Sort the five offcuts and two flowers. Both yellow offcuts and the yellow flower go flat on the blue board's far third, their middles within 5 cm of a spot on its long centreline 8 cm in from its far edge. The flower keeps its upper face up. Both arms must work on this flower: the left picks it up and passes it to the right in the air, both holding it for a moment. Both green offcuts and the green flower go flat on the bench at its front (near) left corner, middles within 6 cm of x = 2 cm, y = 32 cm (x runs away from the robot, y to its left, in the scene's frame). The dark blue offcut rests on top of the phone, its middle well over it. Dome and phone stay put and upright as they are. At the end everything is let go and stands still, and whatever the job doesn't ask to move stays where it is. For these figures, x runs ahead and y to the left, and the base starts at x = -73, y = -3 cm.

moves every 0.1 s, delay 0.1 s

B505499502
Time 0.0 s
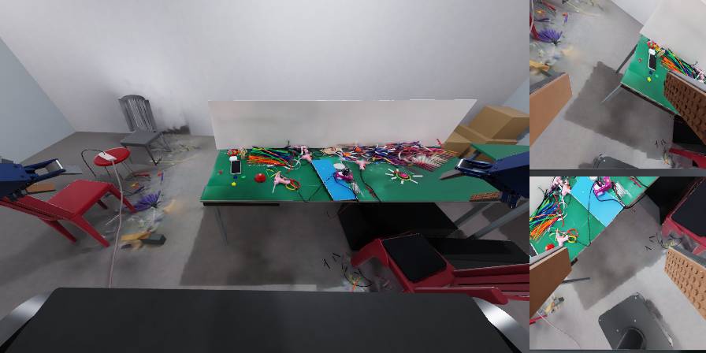C543 R626582329498583555575537446077 L369579332500564577585460534077 E500543

L498502499 B510499502
L498503499 B515499503
L498503498 B518498503
L498503498 B519498504
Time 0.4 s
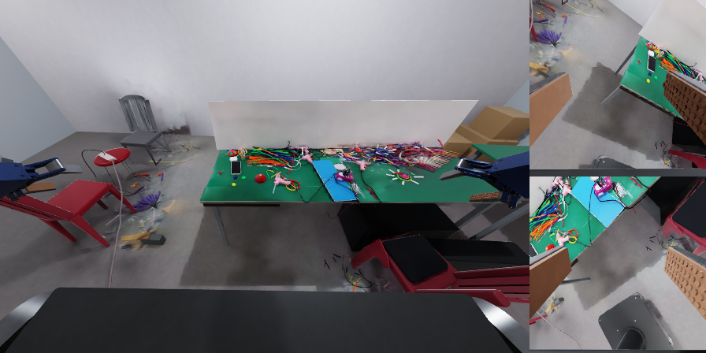C541 R626579332499583555575537445077 L369577339501563577585459533077 E500543

B520498504
L499503499 B520498504
B520498504
L499501499 B519497504
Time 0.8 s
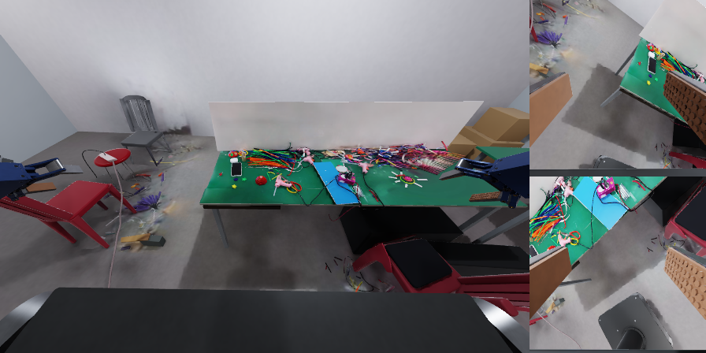C543 R626583329498583555575537446077 L369581333500563577585460533077 E500543

B519497504
B519497504
B519497504
B520498504
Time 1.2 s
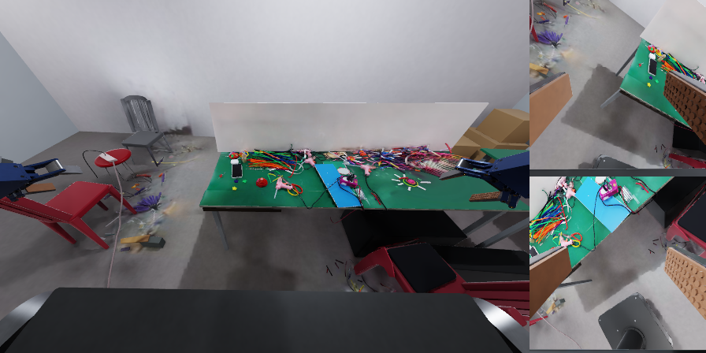C542 R628580333498583555575537446077 L370578337500564577585459534077 E500543

B520498503
B520498503
B519497504
B519497504
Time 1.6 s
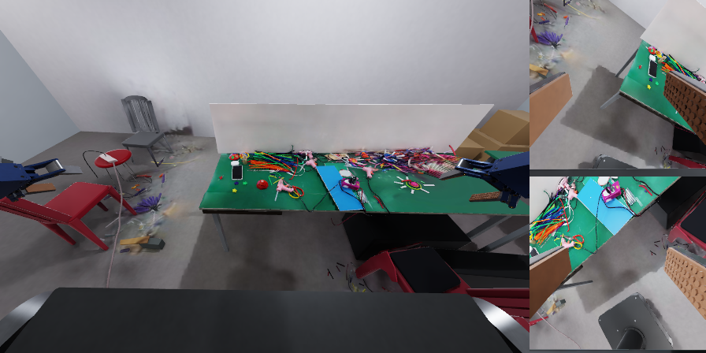C542 R627583330498583555575537445077 L370580335500564577585459533077 E500543

B519497504
B519497504
B519498504
B519498504
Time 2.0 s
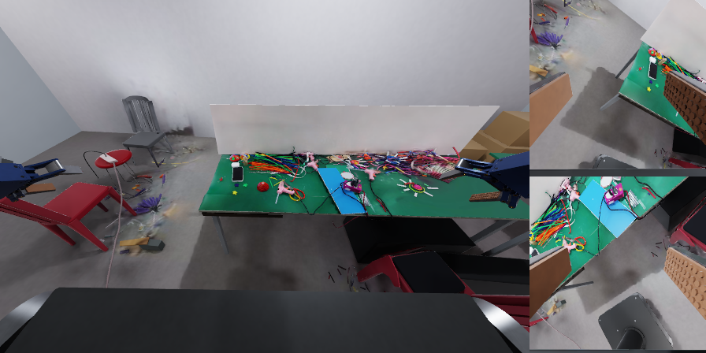C543 R629580327498583555575537446077 L372578331500564577585459534077 E500543

B520498504
B520497503
B520497503
B519497504
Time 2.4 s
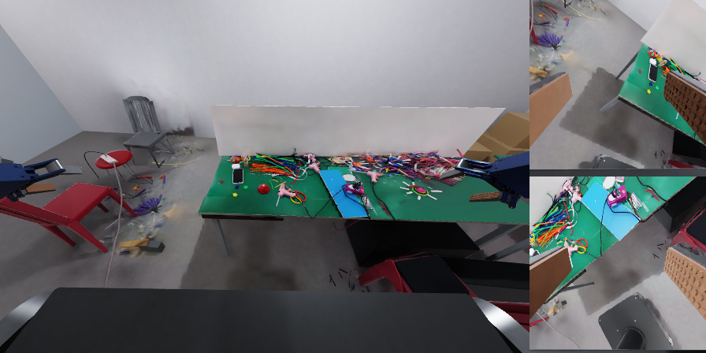C542 R631580326498583555575537446077 L374578331500564577585459533077 E500543

B519497504
B519498504
B519498504
B519498504
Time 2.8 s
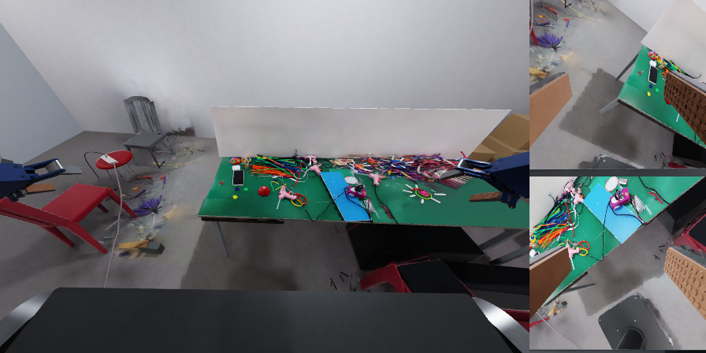C543 R626583328498583555575537446077 L368581331500564577585459534077 E500543

B519497503
B520497503
B520497504
B520497504
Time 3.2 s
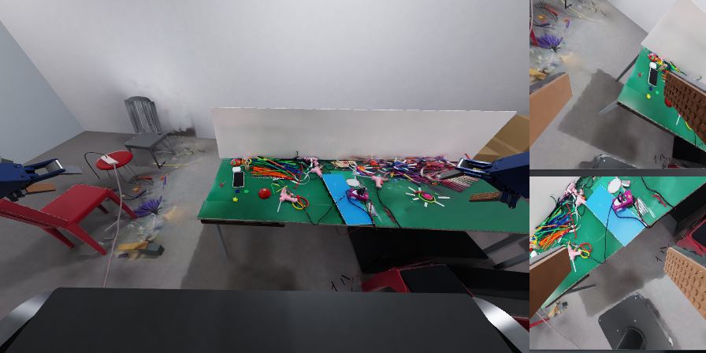C542 R628581332498583555576537446077 L370579335499564577585459534077 E500543

B519498504
B519498504
B519498504
B519497504
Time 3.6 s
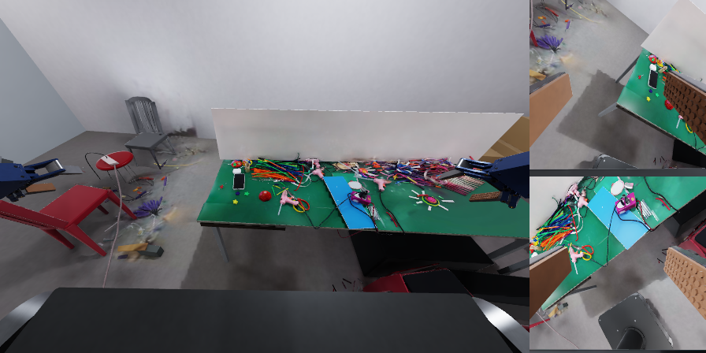C543 R629582330499583555575537445077 L372580336500564577585459533077 E500543

B519497504
B519497503
B520498503
B520498504
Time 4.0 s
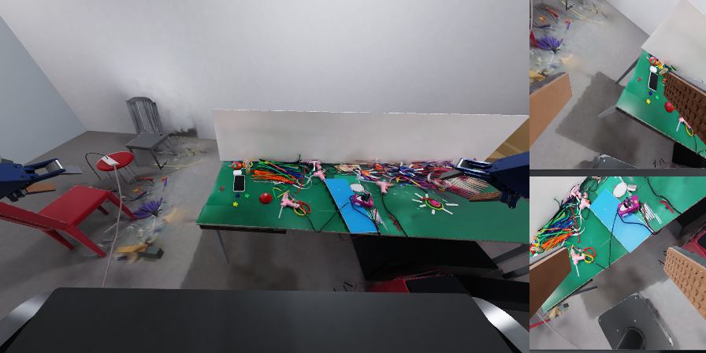C541 R627581331498583555576537446077 L370579334499564577585459534077 E500543

B520498504
B519498504
B519498504
B519498504
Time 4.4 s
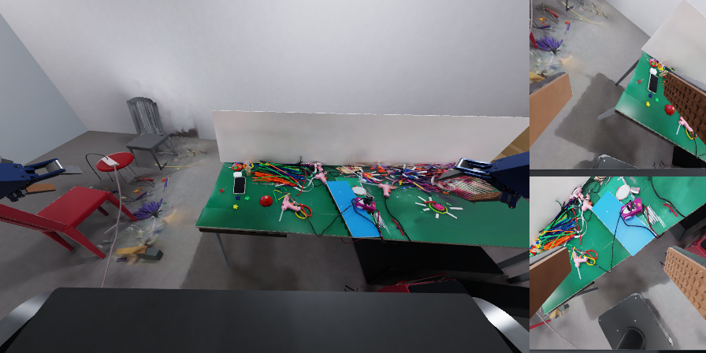C542 R630585331499583555574537444077 L373583340501564577586459532077 E500543

B519498504
B519498503
B519498503
B520498504
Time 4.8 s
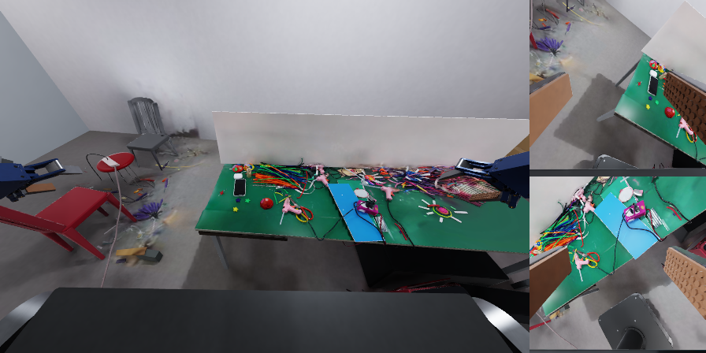C542 R625585330498583555575537445077 L367583335500564577585459533077 E500543

B520498504
B520498504
B520498504
B519498504
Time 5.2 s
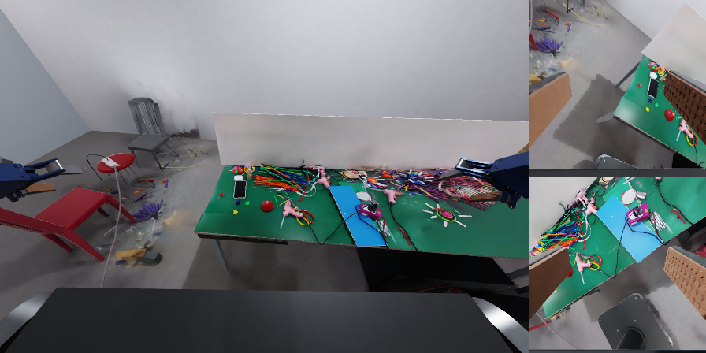C542 R626579332498583555575537446077 L369577337500564577585459533077 E500543

B519498503
B519498504
B519498504
B519498504
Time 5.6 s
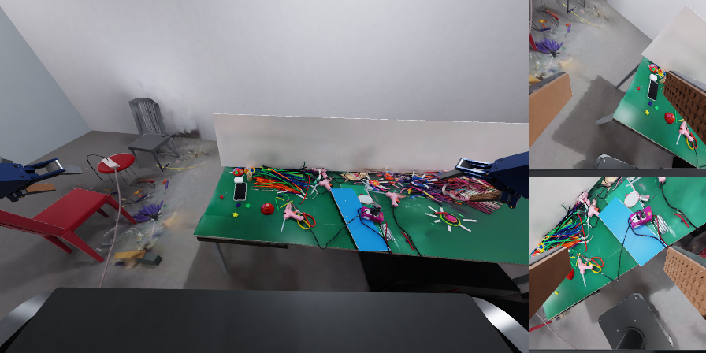C542 R629581328499583555575537445077 L371579334500564577585459533077 E500543

B519498504
B519499504
B520499503
B520499503
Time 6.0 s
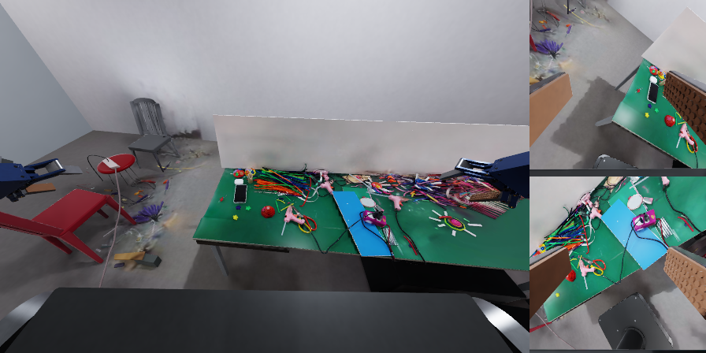C543 R627581331498583555575537446077 L369579334500564577585459534077 E500543

B520499504
B520499504
B519499504
B519499504
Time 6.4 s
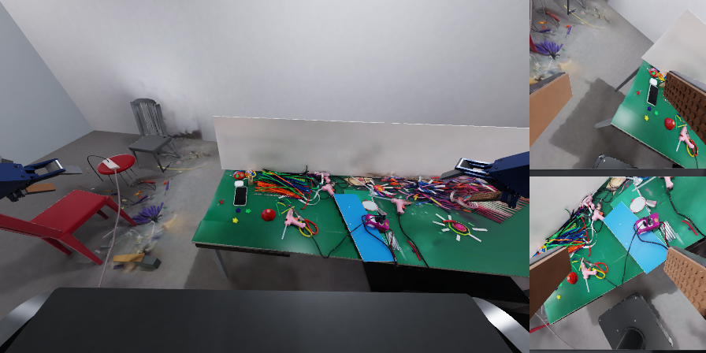C542 R626582332498583555575537446077 L369580336500564577585459534077 E500543

B519500504
B519500503
B520500503
B520500504
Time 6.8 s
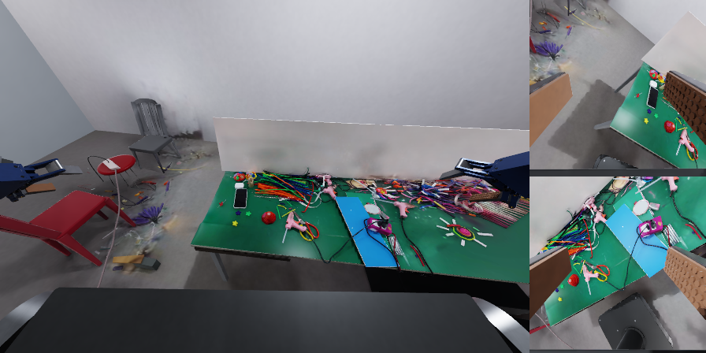C543 R624582331498583555575537446077 L366579335500564577585459534077 E500543

B520500504
B520500504
B519500504
B519500504
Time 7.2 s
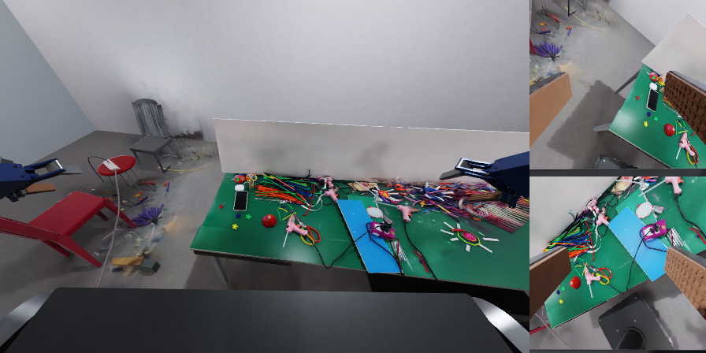C543 R627582329499583555575537445077 L370580335500564577585459533077 E500543

B519500504
B519500504
B520500504
B520500503
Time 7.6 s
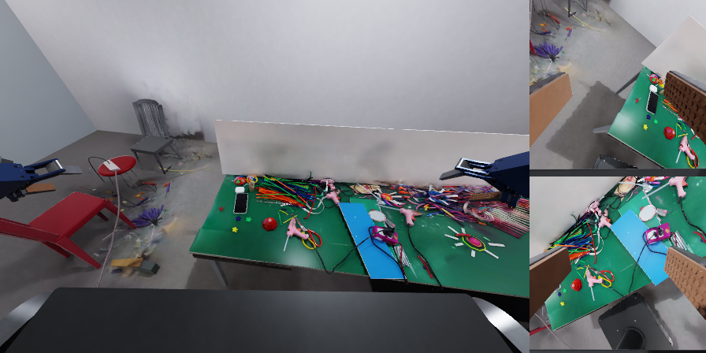C542 R626582331499583555575537445077 L369580338501564577585459533077 E500543

B520500503
B520500504
B519500504
B519500504
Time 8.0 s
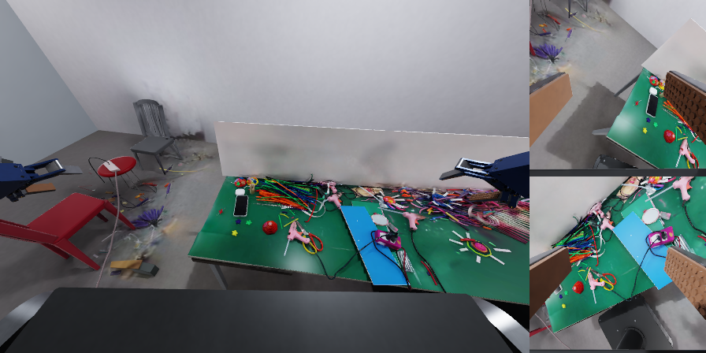C543 R628582329499583555575537445077 L370579336501564577585459533077 E500543

B519500504
B519500504
B520500504
B520499503
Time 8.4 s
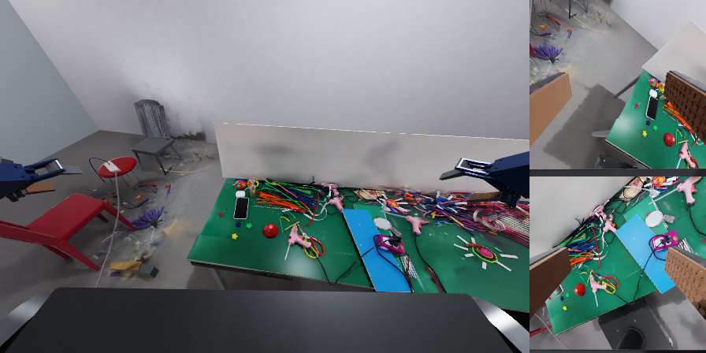C543 R624584331498583555575537446077 L367582335500564577585459534077 E500543

B520499503
B520500504
B520500504
B519500504
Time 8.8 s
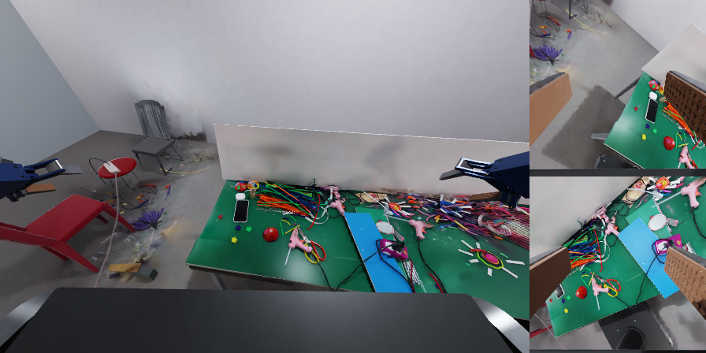C542 R626584329498583555575537445077 L368582334500564577585459533077 E500543

B519500504
B519500504
B520500504
B520500504
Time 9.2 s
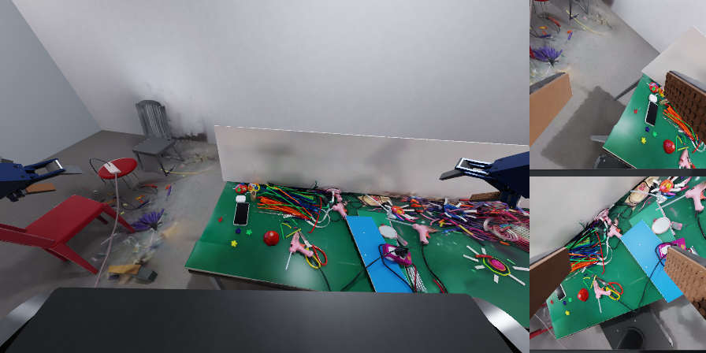C541 R627582331498583555575537446077 L369579336500564577585459533077 E500543

B520500504
B520500503
B519500503
B519500504
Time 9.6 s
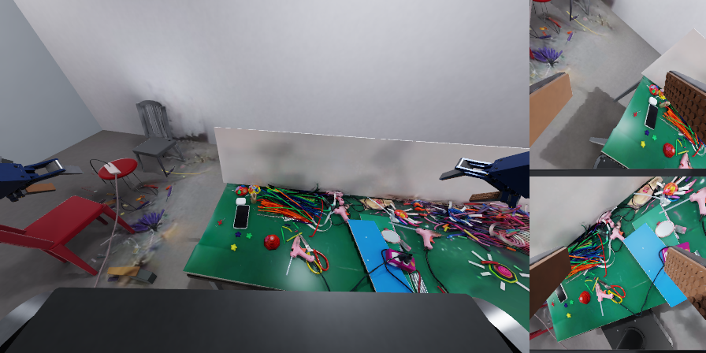C543 R630585326498583555575537446077 L373583331500564577585459533077 E500543

B519500504
B520500504
B520500504
B520500504
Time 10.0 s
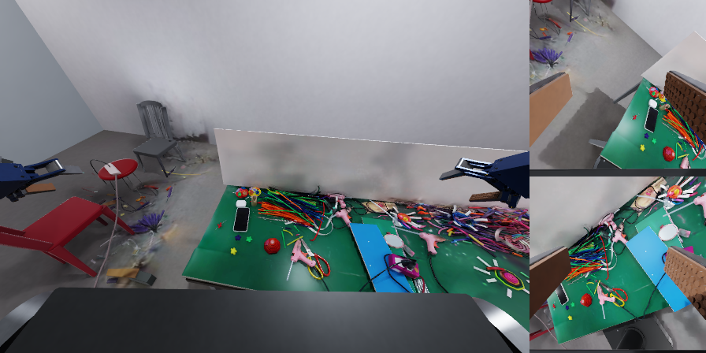C543 R625584327499583555574537444077 L368581336501564577586459532077 E500543

B520500504
B520500503
B519499504
B519499504
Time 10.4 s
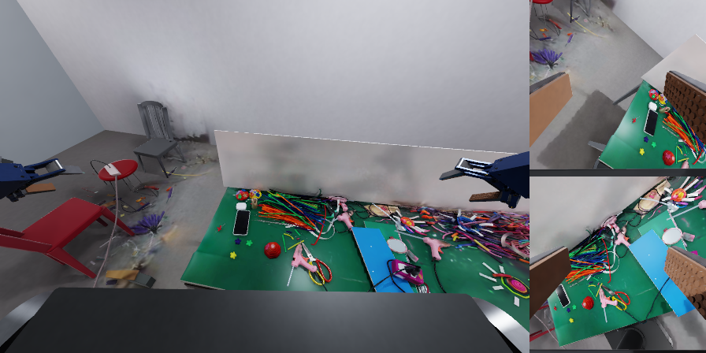C542 R631579333498583555575537445077 L374577338500564577585459533077 E500543

B519500504
B520500504
B520500503
B520500504
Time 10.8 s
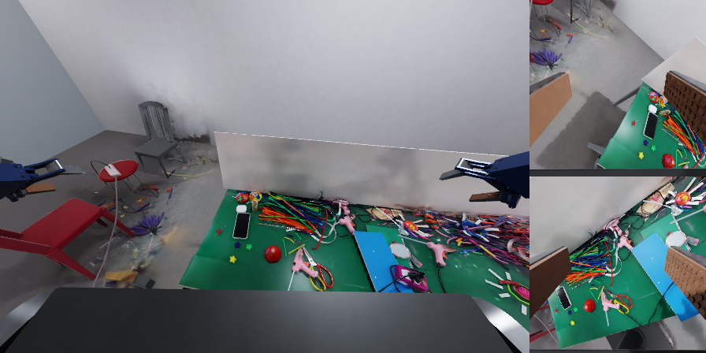C543 R628581328499583555575537445077 L371579334501564577585459533077 E500543

B520500504
B520500504
B519500504
B519500503
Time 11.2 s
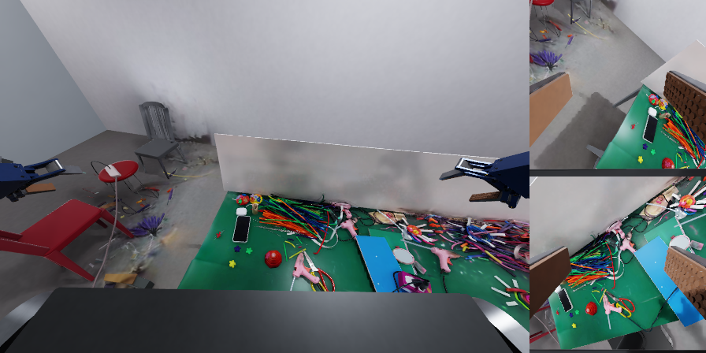C543 R626582330498583555575537446077 L369580334500564577585459534077 E500543

B519500503
B520500504
B520500504
B520500504
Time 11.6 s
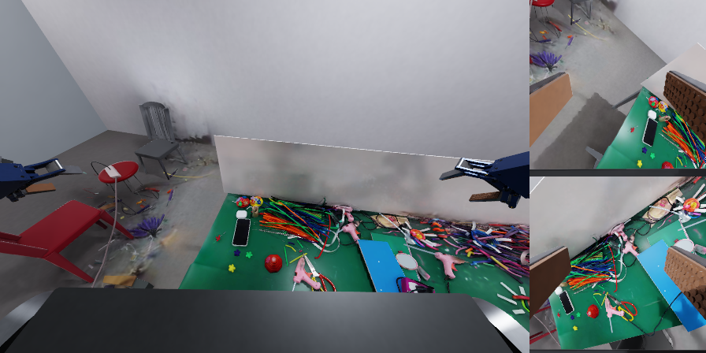C543 R629583328498583555575537446077 L372580332500564577585459534077 E500543

B520499504
B520499504
B520499504
B519500503
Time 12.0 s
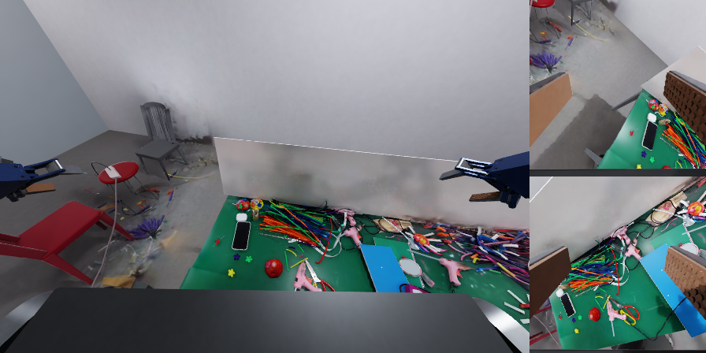C543 R625578333498583555575537445077 L367576338500564577585459533077 E500543

B514500503
B509501502
B505501501
hold
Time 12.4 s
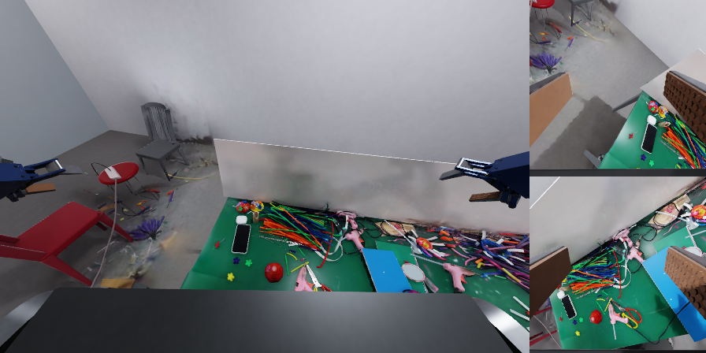C543 R626583326499583555575537445077 L369581332500564577585459533077 E500543

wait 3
R501500501
R502499503500499498500
R504498505499498496500
R506497508498497494500
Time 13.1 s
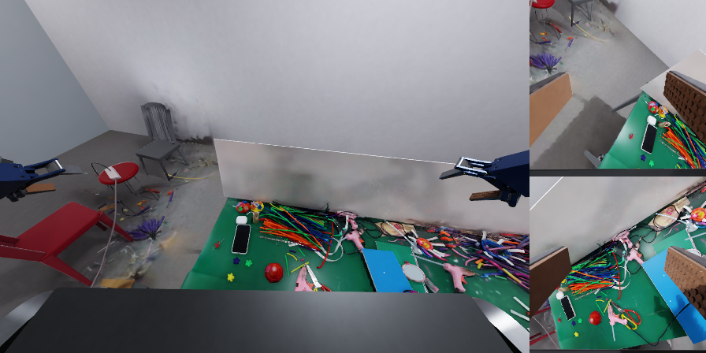C543 R627583327500583555576536446077 L369581332500564577585459533077 E500543

R507497511498496493500
R506497514497495491500
R505498517496494490500
R501499521496492489500
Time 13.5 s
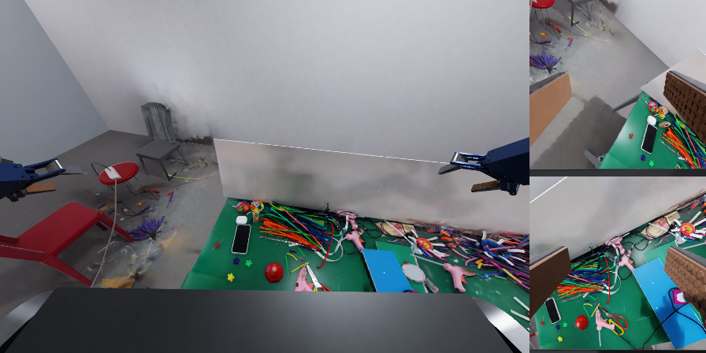C543 R630581332506585552583525450077 L369581332500564577585459533077 E500543

R498501524495491488500
R494505527494489488500
R488510529493488488500
R482516530493487488500
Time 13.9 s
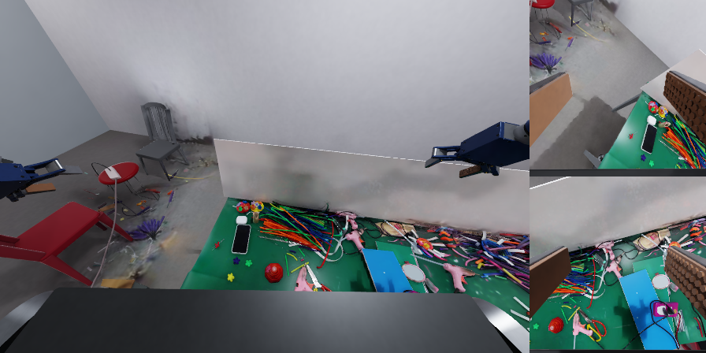C543 R629582343514587547592506462077 L369581332500564577585459533077 E500543

R474522531493485489500
R468530529491484490500
R462538526490483491500
R457546521490483492500
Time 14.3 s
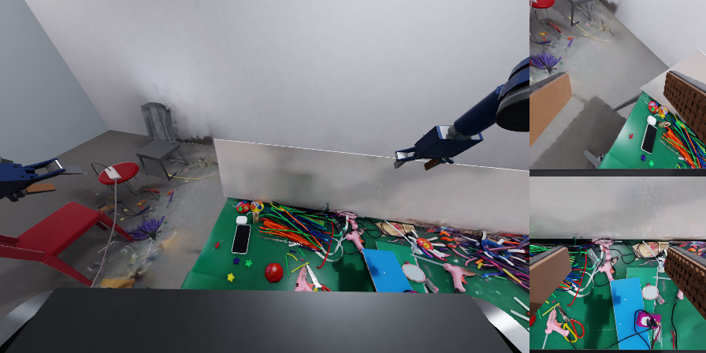C543 R617592357517590540598488484077 L369581332500564577585459533077 E500543

R451553515490482493500
R447561509489482494500
R443565500489482496500
R441568491489482498500
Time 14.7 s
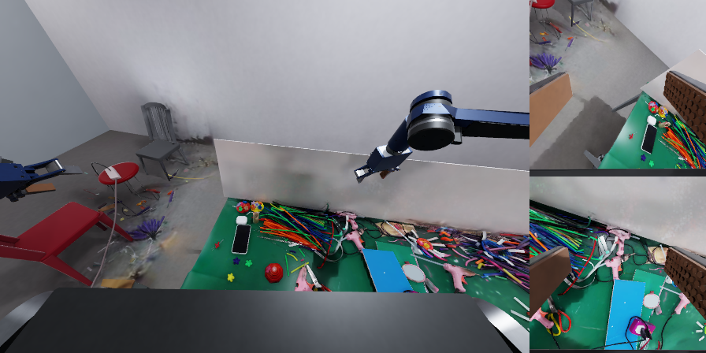C543 R596615363517594531597479512077 L369581332500564577585459533077 E500543

R441570482488483499500
R441569475489484500500
R443567467489485501500
R445562461489486502500
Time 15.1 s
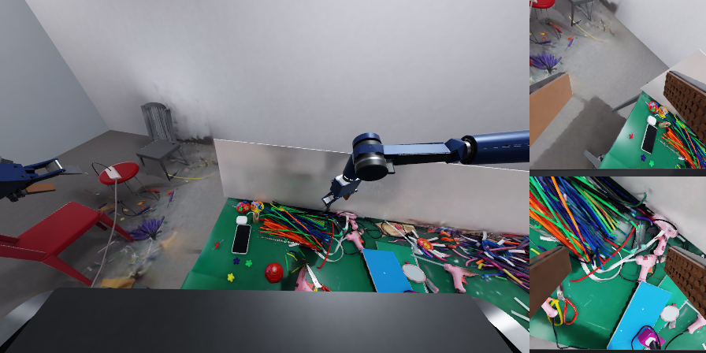C543 R572644356511598519591482539077 L369581332500564577585459533077 E500543

R449554459490487503500
R454548458491488503500
R460541459492490503500
R466533463494492503500
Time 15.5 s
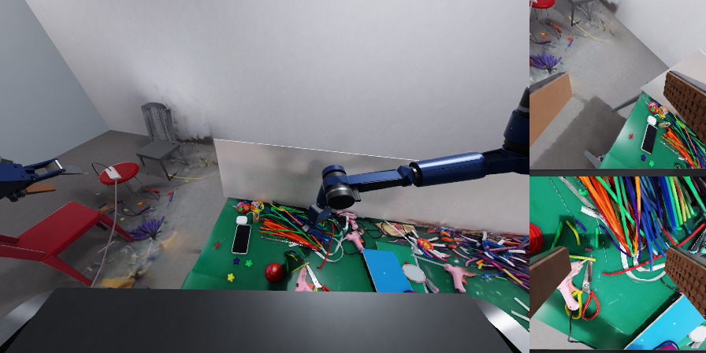C543 R550666340504600507582493557077 L369581332500564577585459533077 E500543

R472525469495494502500
R480517476496496501500
R489510486498498501500
R496504495
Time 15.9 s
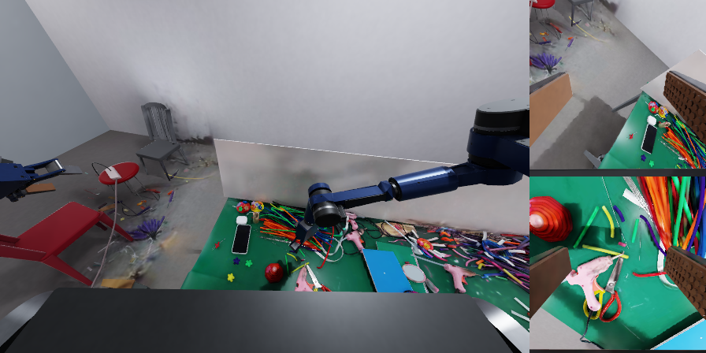C543 R540675328501600501577499563077 L369581332500564577585459533077 E500543

hold
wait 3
R500506500500500500493
R500512500500500500493
R499514499499501500488
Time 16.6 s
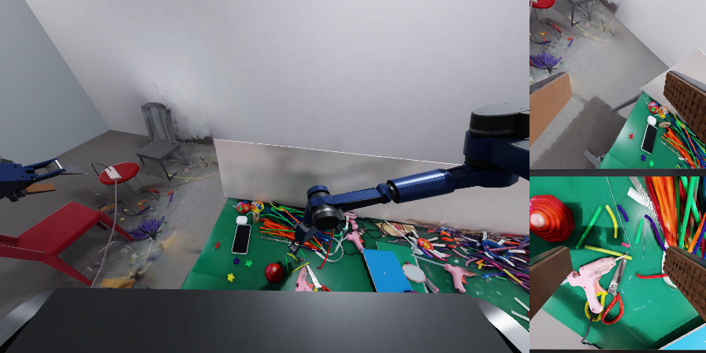C543 R539678328501600501577499563073 L369581332500564577585459533077 E500543

R499514499499501500492
R500513499500500500488
R500513499500500500493
R500513499500500500489
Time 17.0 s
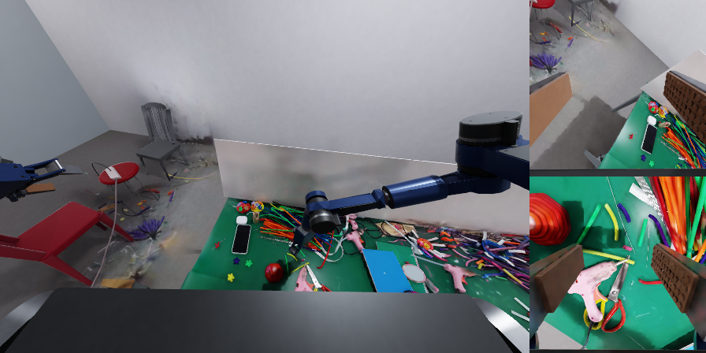C543 R539683328501600500578500563057 L369581332500564577585459533077 E500543

R499513499500501500493
R499514499500501500488
R500513499500500500493
R500507499
